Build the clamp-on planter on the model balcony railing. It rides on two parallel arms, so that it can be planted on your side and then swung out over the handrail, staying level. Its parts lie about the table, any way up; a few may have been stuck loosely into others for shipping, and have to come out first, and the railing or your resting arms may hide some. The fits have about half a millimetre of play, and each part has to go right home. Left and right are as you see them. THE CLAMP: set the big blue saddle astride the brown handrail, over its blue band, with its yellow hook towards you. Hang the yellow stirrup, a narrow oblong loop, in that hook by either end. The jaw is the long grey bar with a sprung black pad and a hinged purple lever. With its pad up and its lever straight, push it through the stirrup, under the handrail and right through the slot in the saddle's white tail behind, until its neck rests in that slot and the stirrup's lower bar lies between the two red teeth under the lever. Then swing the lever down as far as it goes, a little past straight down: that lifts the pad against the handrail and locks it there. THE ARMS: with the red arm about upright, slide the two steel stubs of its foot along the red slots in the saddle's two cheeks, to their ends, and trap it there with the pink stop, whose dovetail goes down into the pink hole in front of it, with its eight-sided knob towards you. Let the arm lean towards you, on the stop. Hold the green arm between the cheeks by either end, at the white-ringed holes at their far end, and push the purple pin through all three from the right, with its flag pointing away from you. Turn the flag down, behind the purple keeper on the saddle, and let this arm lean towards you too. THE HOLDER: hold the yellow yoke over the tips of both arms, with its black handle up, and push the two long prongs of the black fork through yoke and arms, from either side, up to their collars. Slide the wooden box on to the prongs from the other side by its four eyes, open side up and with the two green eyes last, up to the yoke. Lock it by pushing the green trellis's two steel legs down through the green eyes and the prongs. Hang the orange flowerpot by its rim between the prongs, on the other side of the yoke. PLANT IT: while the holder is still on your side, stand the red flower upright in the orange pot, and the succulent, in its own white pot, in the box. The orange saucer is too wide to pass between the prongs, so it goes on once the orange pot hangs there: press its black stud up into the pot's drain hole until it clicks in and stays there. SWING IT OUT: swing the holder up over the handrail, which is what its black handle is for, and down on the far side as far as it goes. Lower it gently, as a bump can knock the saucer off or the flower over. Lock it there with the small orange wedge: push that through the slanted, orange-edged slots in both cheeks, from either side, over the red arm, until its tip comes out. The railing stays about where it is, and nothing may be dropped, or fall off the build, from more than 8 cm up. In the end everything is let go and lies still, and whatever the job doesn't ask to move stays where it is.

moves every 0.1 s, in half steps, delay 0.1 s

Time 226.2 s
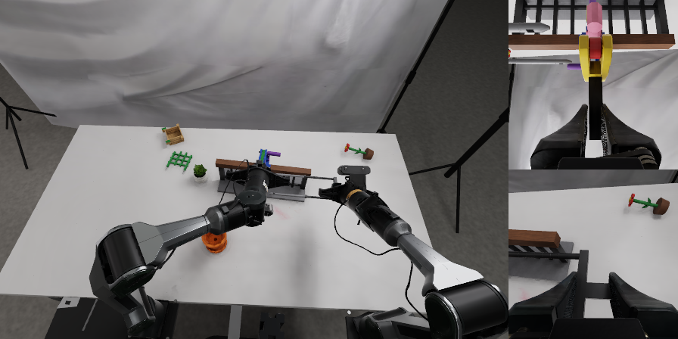C555 R563688365498571571600508495033 L504665367513552585401502514014

R498482500499506494490
R492496498
R490500500
R489502502
